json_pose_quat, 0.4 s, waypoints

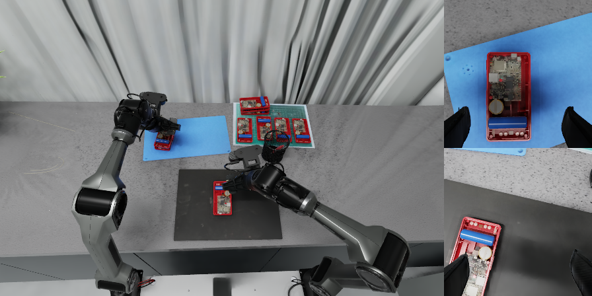R 264 -72 116, 49 14 -86, 27 -96 0, 84. L 473 210 112, 51 -13 -85, -20 -98 3, 80. Camera -95 18 821, 56 -2 -83, -1 -100 2
{"right": {"position": [0.264, -0.072, 0.116], "rotation": [0.037, -0.956, -0.132, -0.261], "gripper": 0.084}, "left": {"position": [0.473, 0.210, 0.112], "rotation": [0.040, 0.957, -0.093, 0.273], "gripper": 0.080}}

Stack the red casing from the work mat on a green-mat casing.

{"right": {"position": [0.221, -0.007, 0.077], "rotation": [0.044, -0.961, -0.136, -0.237]}}
